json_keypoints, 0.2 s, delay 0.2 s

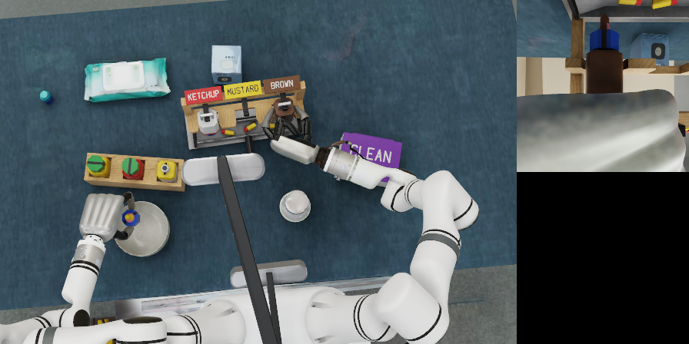R 465 -80 149, 90 2 -44, -2 100 -1, 44, tips -19 92 124, -34 134 145, -32 81 87, -42 81 67, -56 83 54. L 261 295 124, -5 -44 -90, 99 -16 2, 35, tips -3 93 122, 13 128 146, 18 80 84, 35 78 77, 50 82 63. Camera 63 27 1569, 18 -2 -98, -11 -99 0
{"right": {"points": [357.7, -82.4, 202.1, 466.1, -112.4, 149.6, 464.6, -48.3, 148.9], "thumb": [-19.2, 92.0, 123.8], "index": [-33.7, 133.7, 145.3], "middle": [-32.1, 80.5, 86.9], "ring": [-42.3, 81.4, 67.0], "little": [-56.3, 83.4, 54.4]}, "left": {"points": [267.2, 347.2, 231.6, 287.8, 290.4, 124.4, 233.7, 299.3, 123.2], "thumb": [-3.3, 93.1, 121.5], "index": [13.0, 128.3, 145.8], "middle": [18.1, 80.0, 84.1], "ring": [35.2, 78.4, 77.0], "little": [50.1, 82.2, 63.3]}}

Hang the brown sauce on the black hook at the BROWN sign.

{"right": {"points": [357.7, -82.3, 202.2, 465.6, -90.3, 149.4, 465.1, -70.3, 149.2], "thumb": [-19.2, 91.8, 124.1], "index": [-33.8, 133.0, 145.3]}, "left": {"points": [253.3, 352.8, 208.6, 250.5, 301.6, 99.6, 231.2, 306.8, 99.5], "thumb": [-3.3, 93.0, 121.7], "index": [13.0, 127.9, 145.8]}}
